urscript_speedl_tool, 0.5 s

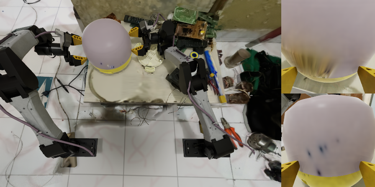R -47 549 429, -98 -3 -22, -22 3 98, 94. L -290 546 379, 92 34 19, 21 -2 -98, 94. Camera 644, 0 96 27, 100 0 0

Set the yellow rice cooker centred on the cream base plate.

speedl(in_tool([0.000, 0.000, 0.000, 0.00, 0.00, 0.01]), a=5) # right
rq_move(0) # right
speedl(in_tool([-0.001, 0.001, 0.003, 0.01, 0.00, 0.00]), a=5) # left
rq_move(0) # left
